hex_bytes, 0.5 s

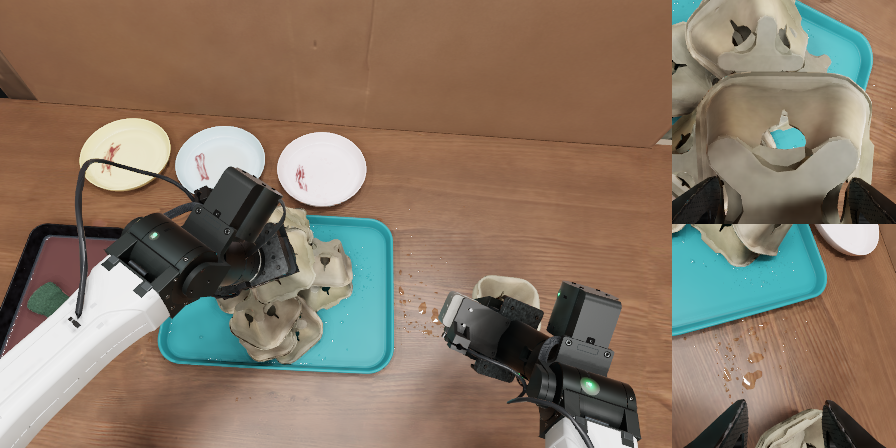R 199 661 211, -36 71 61, 39 -48 78, 37. L -79 620 274, 26 89 38, 91 -36 22, 62. Camera 847, 2 88 47, 100 -2 0

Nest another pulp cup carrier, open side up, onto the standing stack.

ABF62E76B962BD1A0898F69781075A39F78E6C1C80
